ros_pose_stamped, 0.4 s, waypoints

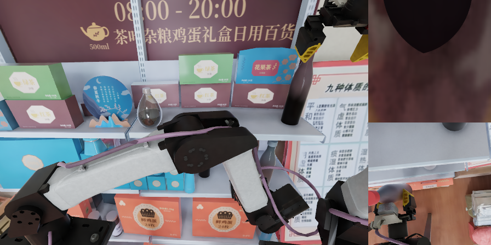R 279 -299 258, 46 -1 -89, -1 -100 0, 94. L 299 -178 -151, 96 11 -25, 15 -98 13, 60. Camera -152 -37 311, 87 13 -47, 13 -99 -3
right_pose: {position: {x: 0.2785, y: -0.2995, z: 0.2584}, orientation: {x: 0.972, y: -0.004, z: 0.236, w: 0.002}}
right_gripper: {position: 0.0944}
left_pose: {position: {x: 0.2986, y: -0.1779, z: -0.1512}, orientation: {x: 0.783, y: 0.101, z: 0.614, w: 0.006}}
left_gripper: {position: 0.0600}

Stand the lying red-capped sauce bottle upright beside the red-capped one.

right_pose: {position: {x: 0.2785, y: -0.2994, z: 0.2585}, orientation: {x: 0.972, y: -0.004, z: 0.236, w: 0.002}}
left_pose: {position: {x: 0.2923, y: -0.1553, z: -0.1683}, orientation: {x: 0.764, y: 0.092, z: 0.637, w: -0.040}}
left_gripper: {position: 0.0188}
